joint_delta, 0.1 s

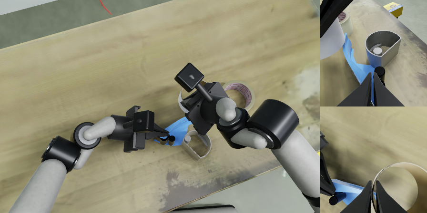R joints -11 10 -36 -119 16 78 -2, 461 69 113, 43 44 -79, 71 -71 -1, 6. L joints -21 53 -41 -84 27 -26 -68, 403 123 64, -7 -91 -40, -99 10 -4, 3. Camera 252 166 726, 32 -5 -95, -7 -100 4

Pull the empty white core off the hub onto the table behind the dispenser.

R455455494602486457484494 L504501494504495506499499
